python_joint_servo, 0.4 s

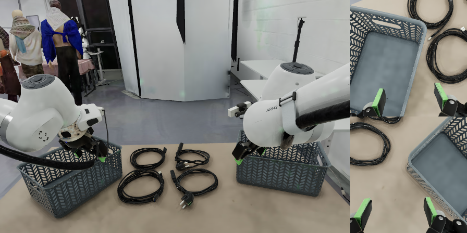R joints 14 -20 0 -149 3 152 -13, 491 -287 164, 41 12 -90, 44 -89 8, 81. L joints -7 -14 -13 -143 9 156 -11, 525 234 157, 45 -7 -89, -25 -97 -5, 81. Camera -140 -63 569, 93 1 -37, 0 -100 -3
right.servo_j([0.239, -0.357, 0.003, -2.608, 0.056, 2.657, -0.230])
right.gripper.move(0.081)
left.servo_j([-0.119, -0.242, -0.219, -2.503, 0.150, 2.730, -0.190])
left.gripper.move(0.081)

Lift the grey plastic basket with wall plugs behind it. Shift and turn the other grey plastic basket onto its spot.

right.servo_j([0.191, -0.343, -0.033, -2.515, 0.057, 2.507, -0.184])
right.gripper.move(0.056)
left.servo_j([-0.065, -0.169, -0.275, -2.348, 0.209, 2.567, -0.415])
left.gripper.move(0.056)
